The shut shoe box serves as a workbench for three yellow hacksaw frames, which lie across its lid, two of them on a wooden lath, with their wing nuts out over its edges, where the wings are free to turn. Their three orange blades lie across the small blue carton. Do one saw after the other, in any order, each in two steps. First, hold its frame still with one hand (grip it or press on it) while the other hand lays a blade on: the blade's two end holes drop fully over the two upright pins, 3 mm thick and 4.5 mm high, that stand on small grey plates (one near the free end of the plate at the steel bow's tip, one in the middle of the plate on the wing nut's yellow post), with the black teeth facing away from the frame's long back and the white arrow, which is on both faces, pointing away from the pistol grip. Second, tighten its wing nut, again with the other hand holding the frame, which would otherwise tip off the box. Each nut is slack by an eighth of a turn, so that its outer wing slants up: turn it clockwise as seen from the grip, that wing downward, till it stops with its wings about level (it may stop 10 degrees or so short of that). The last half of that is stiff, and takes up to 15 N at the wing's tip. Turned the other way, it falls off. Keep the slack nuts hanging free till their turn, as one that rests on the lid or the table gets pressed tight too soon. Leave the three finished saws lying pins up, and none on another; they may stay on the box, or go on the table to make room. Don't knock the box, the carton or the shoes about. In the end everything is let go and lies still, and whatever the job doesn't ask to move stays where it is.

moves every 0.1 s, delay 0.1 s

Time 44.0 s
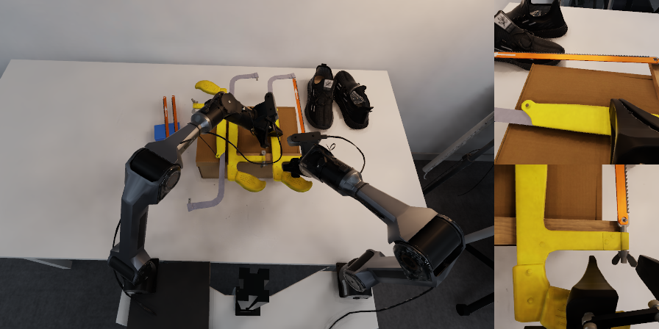C563 R551692345514591539599484500050 L532687373575566506508499400000

R497482503500500500500
R496481504
R496481504
R496486503
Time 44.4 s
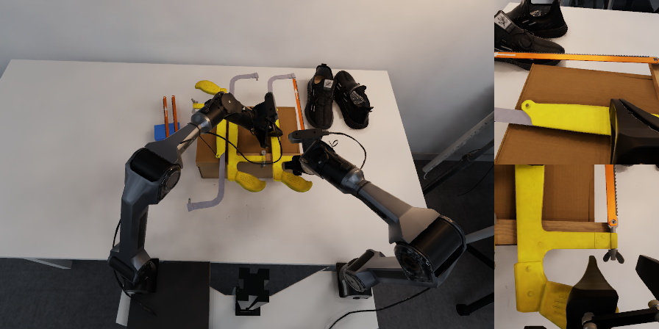C563 R551688345516591538598482500050 L532687373575566506508499400000

R496491503
R496494503
R496495503
R496495503
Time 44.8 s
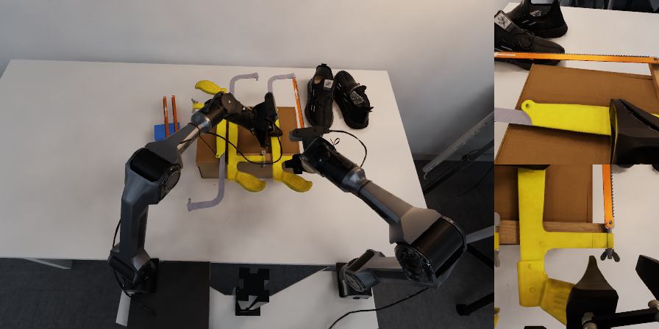C563 R551686345517591537598482500050 L532687373575566506508499400000

R495495503
R496495504
R496495504
R495495504
R495495504
R495495503
R495495503
R495495503
R493493505
R491492506502499503500
R492493505
R493495504
R493496504
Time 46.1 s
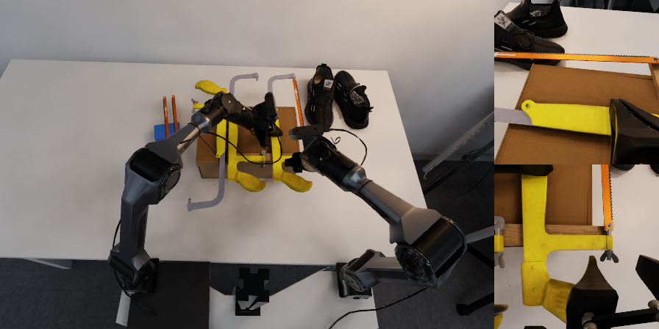C563 R551685345516591538599483500050 L532687373575566506508499400000

R493496504
R494496504
R494497503
R494497503
R494497503
R494497503
R494497503
R495497503
R496499502
R498500501
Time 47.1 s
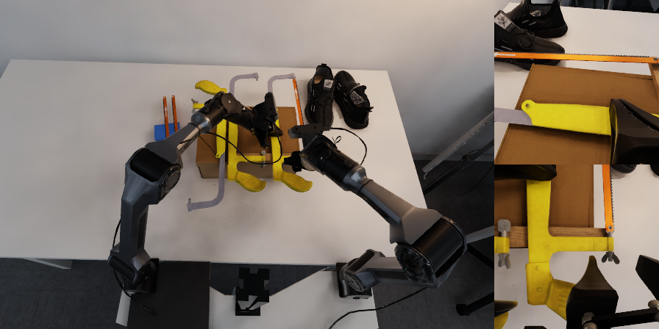C563 R550684346515591539599484500050 L532687373575566506508499400000

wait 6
R496502500499500500495
R494503499499500500495
R495503499
R495503498500501500494
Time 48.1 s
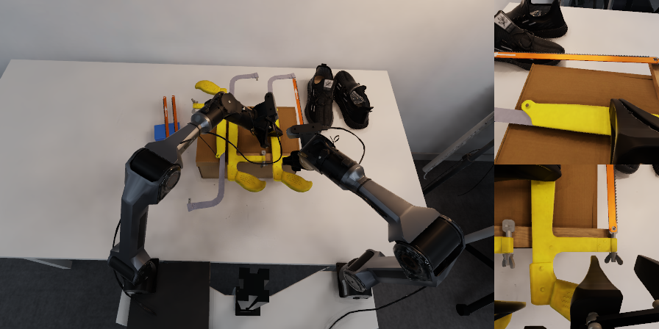C563 R549684346514591538599484501046 L532687373575566506508499400000

R494503498500501500494
R496503498
R499502500
hold
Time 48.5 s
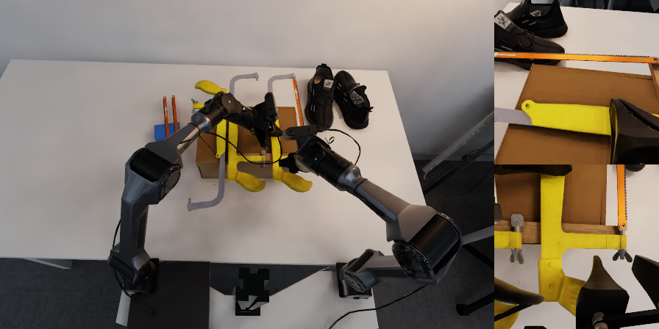C563 R546685345514592538599485502040 L532687373575566506508499400000

R502500501
R502500501
R502500501
R502500501
R502500501
hold
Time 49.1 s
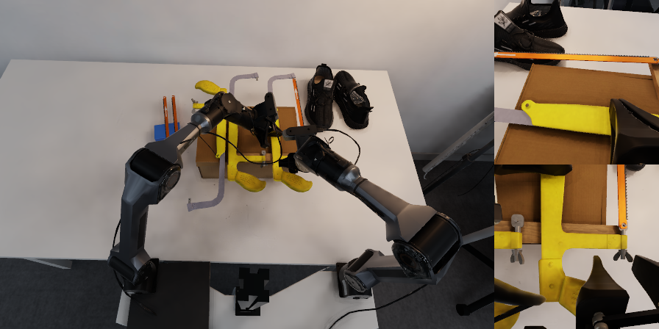C563 R546685345514592538599485501040 L532687373575566506508499400000

hold
hold
hold
hold
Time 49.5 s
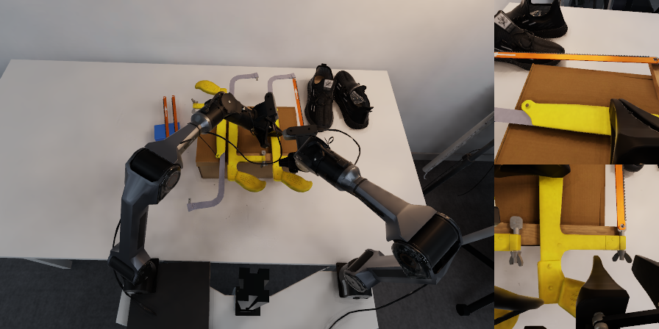C563 R547685346514591538599484501040 L532687373575566506508499400000

R499504501
R499506502501501500500
R499506502
R499506501
R500508501
R501509500
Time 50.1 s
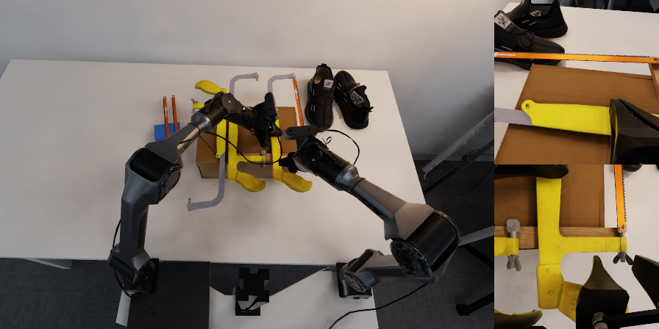C563 R547686346515591539599484499040 L532687373575566506508499400000

R501509500
R502509500
R503508501
R503506501
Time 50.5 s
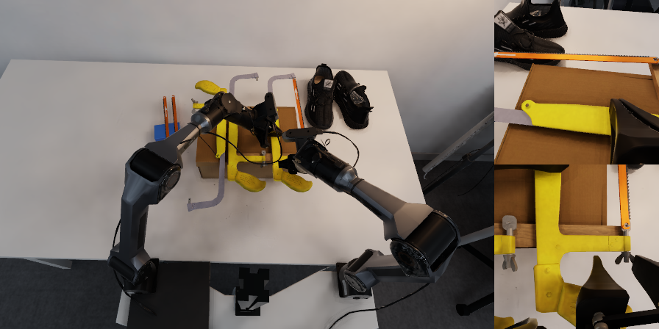C563 R547688346515591539599484500040 L532687373575566506508499400000

R502504501
R502504500
R502504500
R502504500
R502504500
R502504500
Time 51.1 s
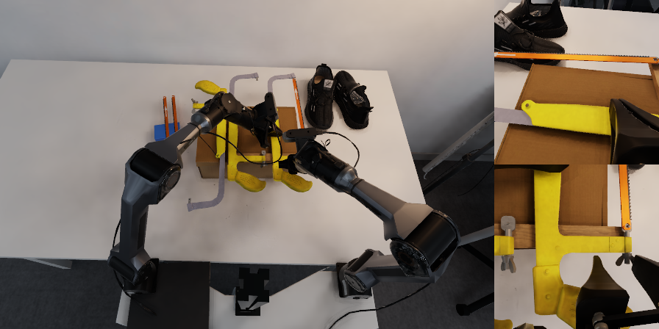C563 R547689346515591539599484500040 L532687373575566506508499400000

R502504499
R502503499
R502503499
R502503499
R502503499
R502503499
R503498498
R504493498
R506494498499500500505
R508495498499500500505
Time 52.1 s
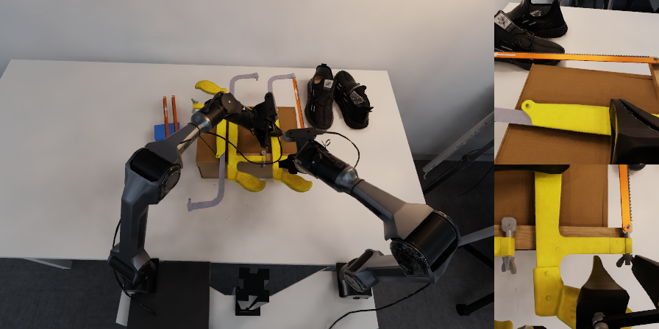C563 R547688347514591540599485500041 L532687373575566506508499400000

R507496499500500500509
R507497498499500500507
R505501497
R503504497
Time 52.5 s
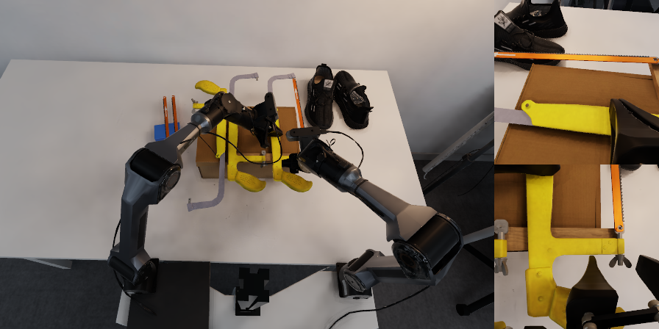C563 R549688347514591539599485499050 L532687373575566506508499400000

R502507497
R499506498
R497505500
R497504501
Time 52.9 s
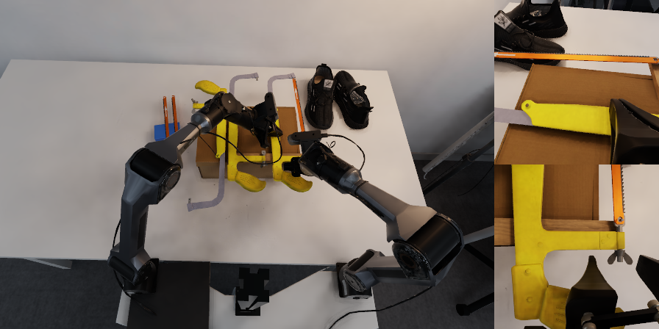C563 R551691345516592537599484499050 L532687373575566506508499400000

R497502502
R497500501
R497499500
R497499500
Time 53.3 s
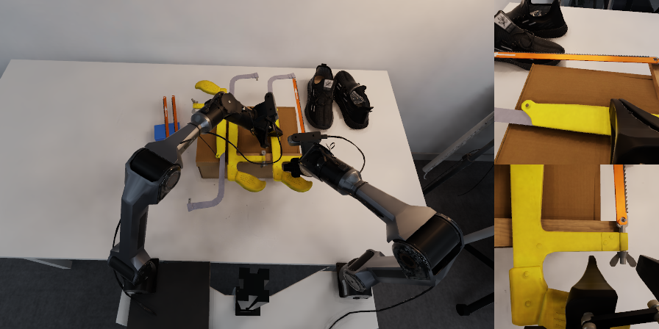C563 R551692345515591538599484499050 L532687373575566506508499400000

R497499500
R497499499
R497499499
R497499500
R497499500
R497499500
R497499499
R497499499
R497499500
R497499500
R498499500500498500494
R498500500500498500494
R498500500500499500490
R499499501500499500493
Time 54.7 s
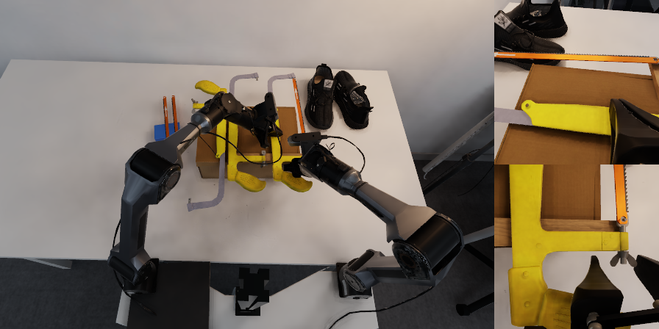C563 R551693345515591538599484499044 L532687373575566506508499400000

R500499501500499500490
R500498501501499501493
R499498501
R498497501
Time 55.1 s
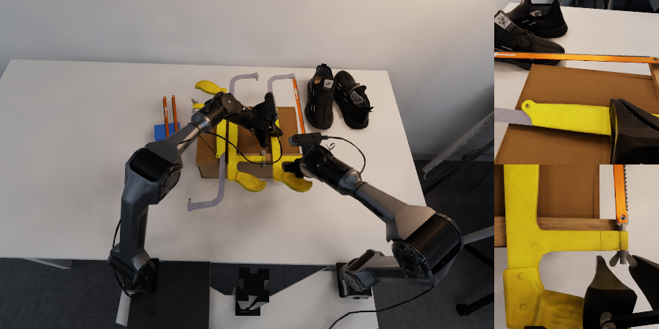C563 R552694345515591538599484499033 L532687373575566506508499400000

R498495502
R498495502
R498495502
R497495501
R497495501
R497496501
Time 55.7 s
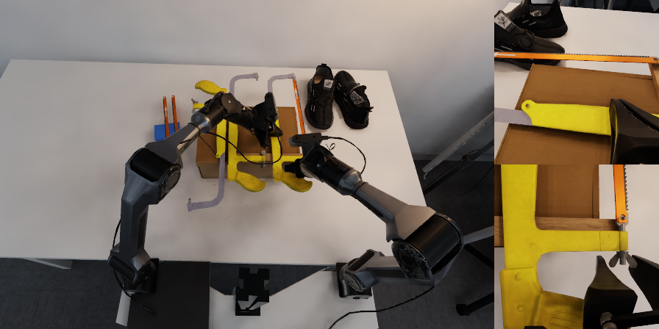C563 R552694345515591538599484499033 L532687373575566506508499400000

R497496501
R497495501
R497495501
R497495501
R497496501
R497494501
R497493501
R497493501
R498493501
R497493501
R497493501
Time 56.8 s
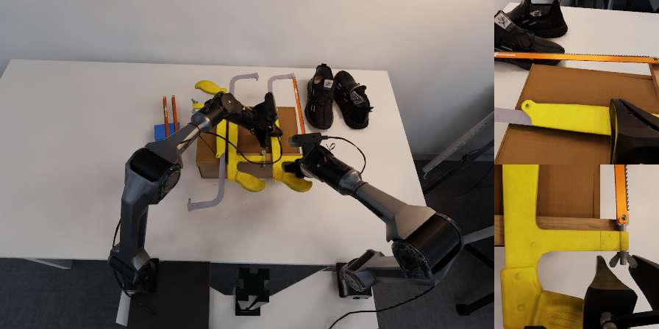C563 R552694345515591538599484500033 L532687373575566506508499400000

R498493501
R498493501
R498493501
R498493501
R498493501
R498495501
R498496500
